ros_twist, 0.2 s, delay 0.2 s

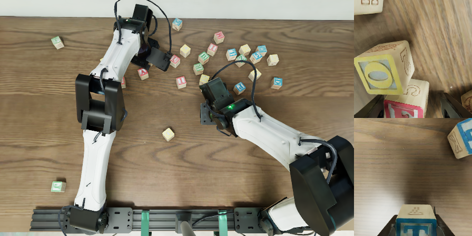R 337 -99 48, 38 3 -92, 3 -100 -2, 29. L 554 124 22, 24 -12 -96, -87 41 -27, 51. Camera 62 34 787, 32 -2 -95, 0 -100 2

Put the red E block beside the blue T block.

right_twist: {linear: {x: 0.000, y: 0.000, z: -0.019}, angular: {x: -0.01, y: 0.02, z: 0.00}}
right_gripper: {position: 0.019}
left_twist: {linear: {x: -0.003, y: 0.001, z: -0.003}, angular: {x: 0.00, y: 0.00, z: 0.00}}
left_gripper: {position: 0.051}
